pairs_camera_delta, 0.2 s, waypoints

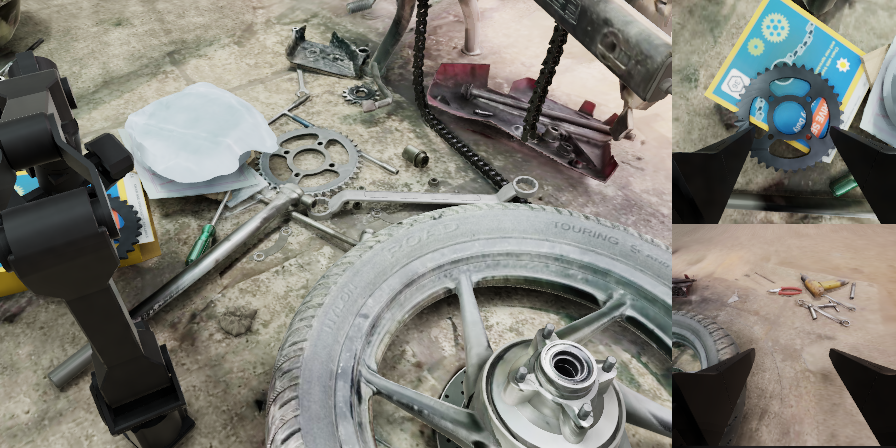R 621 218 369, 46 3 89, 79 45 -42, 86. L -380 -20 837, -28 47 84, 66 -54 53, 86. Camera 695, -1 -70 -71

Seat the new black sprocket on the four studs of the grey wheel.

L: position x=-5 y=+4 z=+11 rotation rx=+0.3 ry=-0.5 rz=+1.1
